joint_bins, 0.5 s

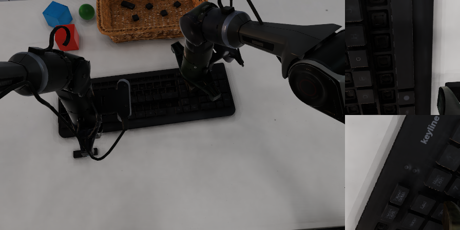R joints 33 136 -101 -4 58 96, 394 -67 34, 1 0 -100, -89 -45 -1, 3. L joints -26 114 -60 0 41 63, 294 167 52, -4 2 -100, -100 -4 4, 13. Camera 7 26 684, 44 -5 -90, -11 -99 0

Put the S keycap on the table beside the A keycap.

128 128 127 128 128 128 9 121 136 143 128 105 121 0
